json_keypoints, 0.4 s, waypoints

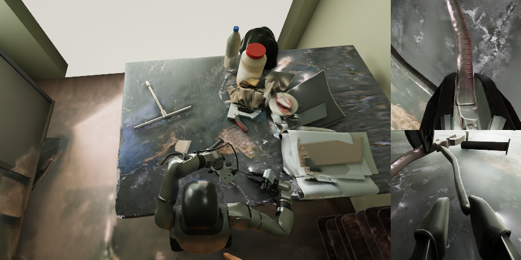R 190 -245 25, 46 88 -15, 88 -47 -3, 19. L 197 -114 42, -13 -26 -96, -48 86 -17, 16. Camera -97 17 1045, 48 -1 -88, -6 -100 -1
{"right": {"points": [135.0, -349.9, 43.2, 173.1, -235.8, 25.9, 207.1, -253.9, 24.7]}, "left": {"points": [213.0, -82.3, 157.2, 188.5, -98.0, 39.3, 206.0, -129.4, 45.5]}}

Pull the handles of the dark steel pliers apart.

{"right": {"points": [139.4, -352.1, 48.3, 178.1, -238.2, 31.6, 211.5, -255.8, 31.1]}, "left": {"points": [213.3, -82.4, 157.3, 193.1, -105.5, 40.8, 202.7, -122.7, 44.3]}}
